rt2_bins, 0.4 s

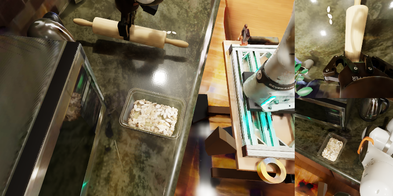R 526 -114 62, 5 -1 -100, 16 99 0, 59. Camera 412 429 606, 5 -46 -89, -100 -8 -1

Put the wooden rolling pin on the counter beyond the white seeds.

0 129 129 114 128 128 128 199
